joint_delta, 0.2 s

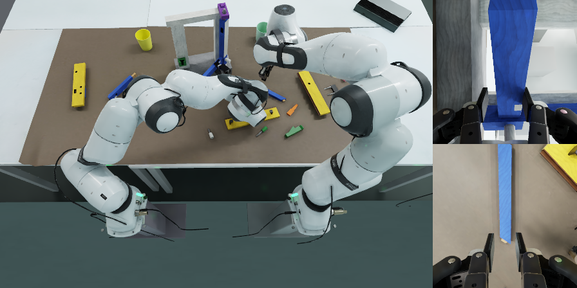R joints 12 3 7 -123 0 128 143, 516 -225 103, 0 0 -100, -83 55 0, 27. L joints -46 48 -20 -92 102 78 132, 580 -3 90, 84 54 2, -1 -2 100, 45. Camera -226 3 1034, 40 0 -92, -1 -100 0

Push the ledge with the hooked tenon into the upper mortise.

R500499500499500500500501 L500494499499493493504501
